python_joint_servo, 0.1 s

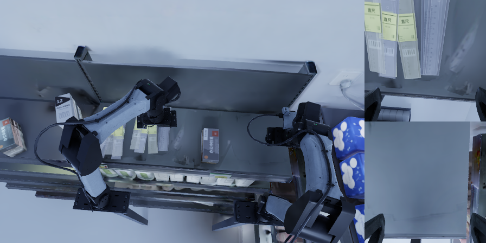R joints -14 71 56 -56 -5 -13, 259 -358 138, 33 0 -95, 1 -100 0, 91. L joints -36 102 88 -73 -2 -43, 277 113 142, 7 0 -100, 11 -99 1, 97. Camera -114 1 930, 47 2 -88, 7 -100 1
right.servo_j([-0.238, 1.243, 0.974, -0.981, -0.080, -0.229])
right.gripper.move(0.091)
left.servo_j([-0.634, 1.777, 1.544, -1.282, -0.038, -0.748])
left.gripper.move(0.097)

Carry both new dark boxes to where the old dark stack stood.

right.servo_j([-0.239, 1.243, 0.974, -0.981, -0.080, -0.229])
right.gripper.move(0.092)
left.servo_j([-0.735, 1.881, 1.626, -1.278, -0.054, -0.849])
left.gripper.move(0.098)
